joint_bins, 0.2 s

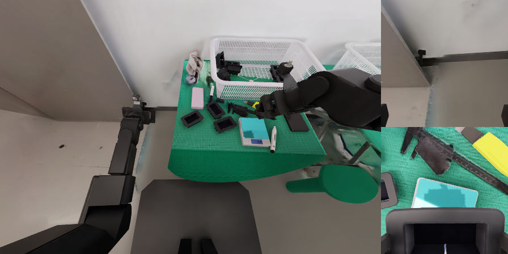R joints -70 60 89 -133 -81 -63 58, 471 -243 134, 36 6 -93, 19 -98 1, 82. L joints 6 -9 1 87 -1 -1 -35, 607 276 -49, 84 10 -54, 1 -99 -17, 99. Torso joints 200. Base. Camera 218 27 460, 50 0 -87, 0 -100 0

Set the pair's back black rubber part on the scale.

144 128 131 129 131 130 113 200 128 128 128 128 128 128 128 253 128 128 128 128
